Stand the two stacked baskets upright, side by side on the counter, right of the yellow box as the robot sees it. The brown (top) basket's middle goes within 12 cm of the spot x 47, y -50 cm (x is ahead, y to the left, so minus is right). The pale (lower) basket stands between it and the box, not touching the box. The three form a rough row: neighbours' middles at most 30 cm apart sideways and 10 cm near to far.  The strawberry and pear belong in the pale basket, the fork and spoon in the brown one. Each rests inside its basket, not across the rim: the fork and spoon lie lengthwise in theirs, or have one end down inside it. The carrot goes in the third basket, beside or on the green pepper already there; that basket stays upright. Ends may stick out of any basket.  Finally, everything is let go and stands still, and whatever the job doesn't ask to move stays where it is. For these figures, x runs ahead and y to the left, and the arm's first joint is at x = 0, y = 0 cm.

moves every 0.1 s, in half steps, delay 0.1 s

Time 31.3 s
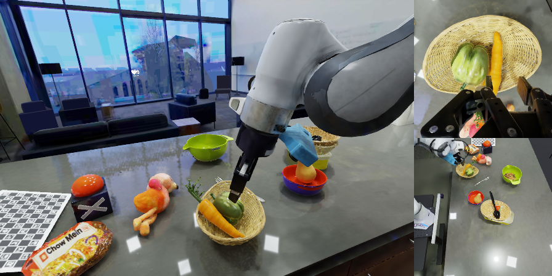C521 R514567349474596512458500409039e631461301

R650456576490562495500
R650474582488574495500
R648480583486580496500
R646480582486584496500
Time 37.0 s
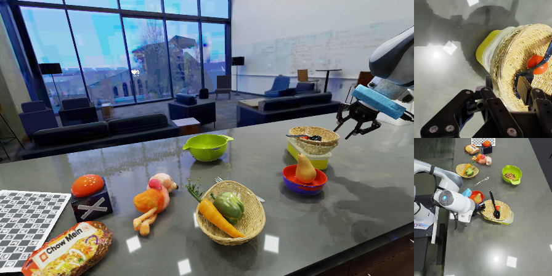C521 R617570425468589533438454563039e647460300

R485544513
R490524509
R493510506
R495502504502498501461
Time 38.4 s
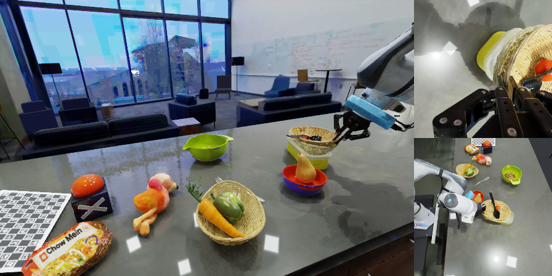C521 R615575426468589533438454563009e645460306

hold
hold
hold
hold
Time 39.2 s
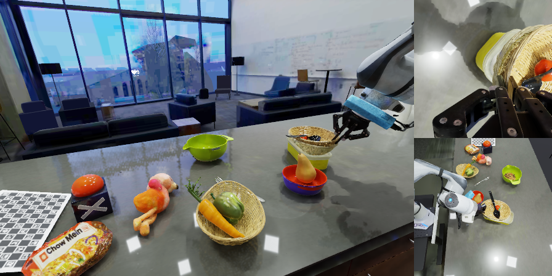C521 R615574427468589533436454561009e646460305

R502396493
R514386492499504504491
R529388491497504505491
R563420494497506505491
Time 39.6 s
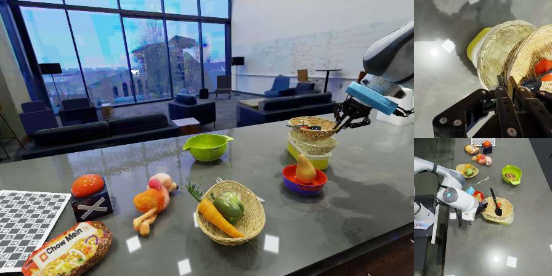C521 R616560429468588534435453560000e648460300

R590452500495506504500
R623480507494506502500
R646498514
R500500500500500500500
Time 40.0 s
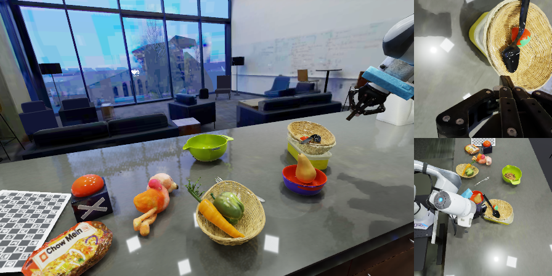C521 R632554431468588536438452562000e650461295

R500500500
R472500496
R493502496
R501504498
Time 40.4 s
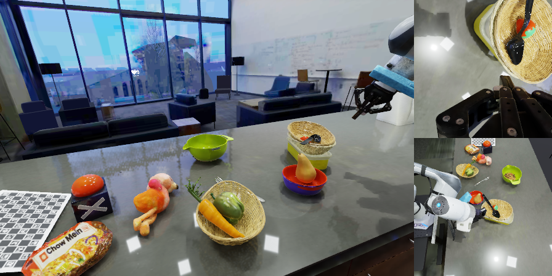C521 R632554431468588535436452561000e650461296

R501504498
R483502505498502499500
R464502511496498493500
R426500526490488480514
R396498542486480467509
R366498555477468451514
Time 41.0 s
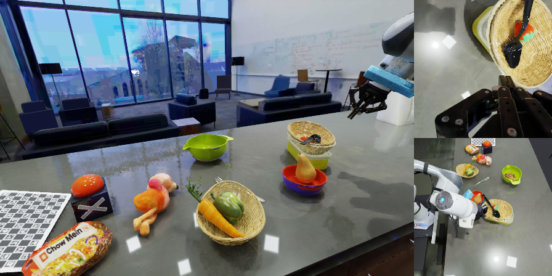C521 R625553433473591532429458556012e647461300

R352500563471460438505
R350502572469458432512
R352502578470456428507
R363504579472460433511
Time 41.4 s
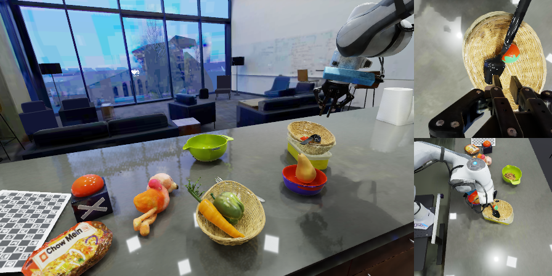C521 R602551440499598517408492538024e636462316

R369502579473464437506
R388500573479474450509
R403498567484482461500
R430498552488492474500
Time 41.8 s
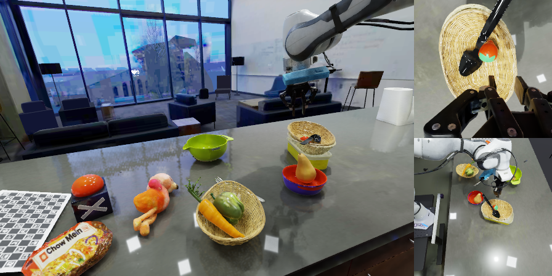C521 R583552448525596510404522518035e624468335

R449494538490496482500
R471492523493500490500
R485492513494502495500
R493492504
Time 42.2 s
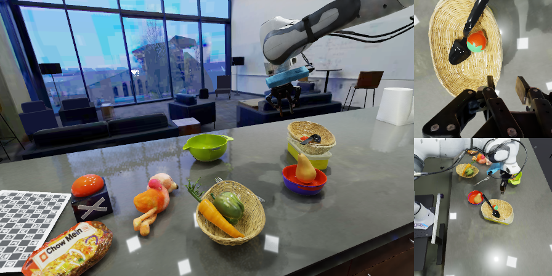C521 R577552453531595508406529516035e617474343

R498492499
R499494496
R499494496
R497498497
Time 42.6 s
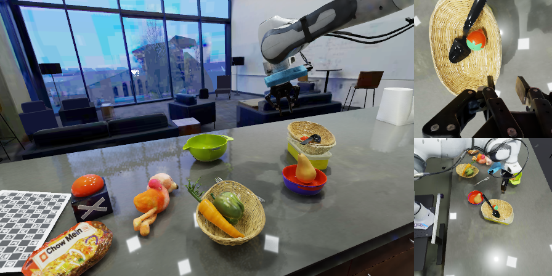C521 R577551453532595507406530516035e616475345

hold
hold
hold
hold
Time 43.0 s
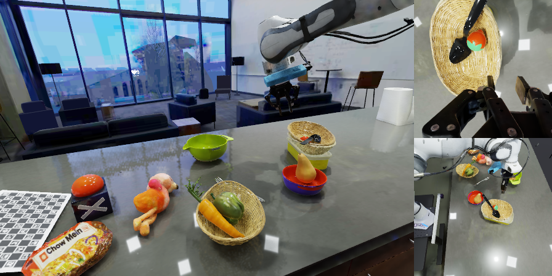C521 R577551453532595507406530516035e616476345

hold
hold
hold
hold
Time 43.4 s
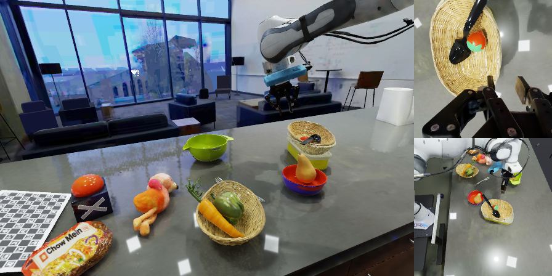C521 R577551453532595506406530516035e616476345

hold
hold
R501518502504502493500
R501536504506506486500
R504562507510510476500
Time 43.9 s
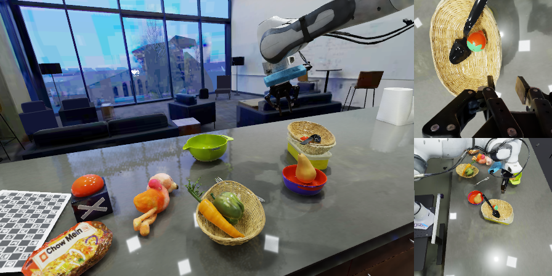C521 R577552454533594507407532516035e615477346

R506584507512514469500
R512590507510512476500
R523586506506508484500
R534576509506504492500
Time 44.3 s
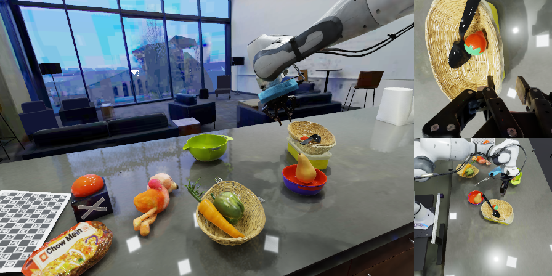C521 R578565454545589506412543522035e612480350

R541568511508502498500
R536554508506500500500
R528544502506500500500
R516526499507500502500
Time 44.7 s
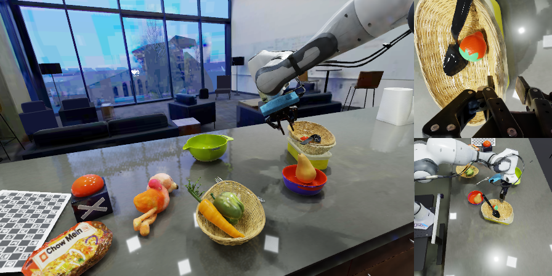C521 R584575456547588506413545522035e611482352

R508514500507500502500
R506506498507500502465
R506504498506500500465
R506504498506500500468
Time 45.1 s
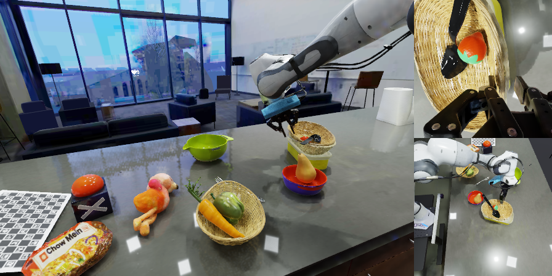C521 R584576456547588506413544523022e611483352

R506504498506500500478
R503504497505500503488
R500508494505500503490
R500508494505500503491
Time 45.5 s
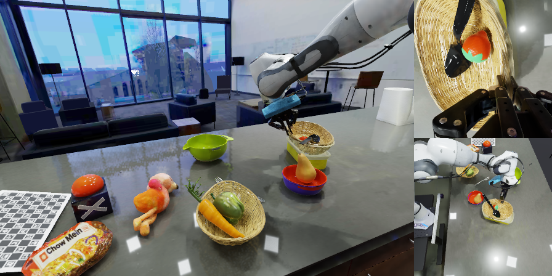C521 R585575457547588507413545523009e611482352

R500508494505500503491
R500508494
R500508494
R500510494
R500510494
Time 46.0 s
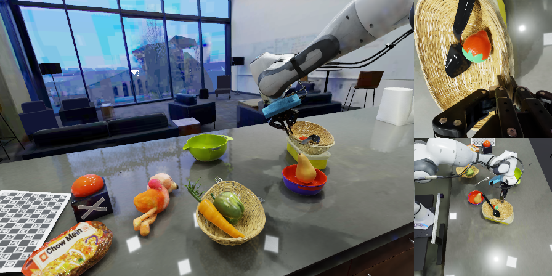C521 R585575456547588508413544523009e612482351

R500510494
R501512496
R501512496
R501512496
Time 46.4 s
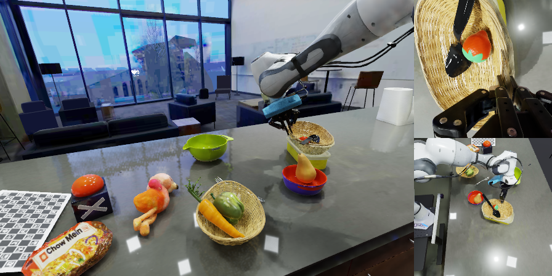C521 R585575456546588509413543523009e612481350

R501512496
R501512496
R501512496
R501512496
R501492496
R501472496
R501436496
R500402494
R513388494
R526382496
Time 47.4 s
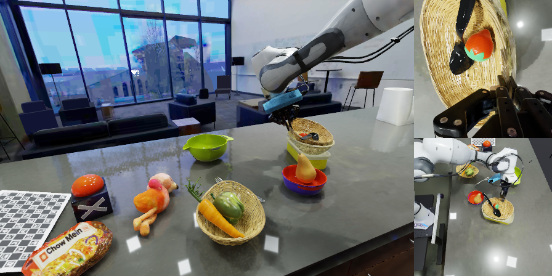C521 R585566457546588511413542525006e613479348

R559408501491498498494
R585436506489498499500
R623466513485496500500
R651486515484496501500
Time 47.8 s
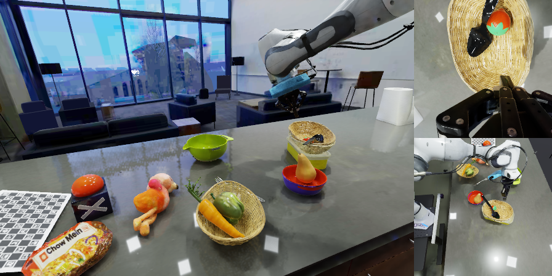C521 R595555459547588510414543526000e616476346

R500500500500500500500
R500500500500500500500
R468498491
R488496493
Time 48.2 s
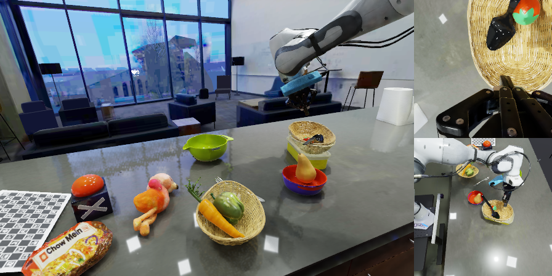C521 R601555460547588509414544525000e619475346

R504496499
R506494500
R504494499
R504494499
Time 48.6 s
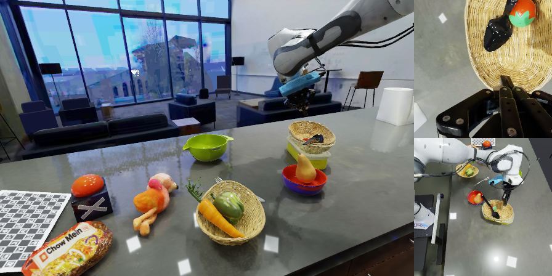C521 R601555460547588509414544526000e618475346

R502494499
R502494499
R484496503498504499514
R464496507496508499508
R431496514492520500519
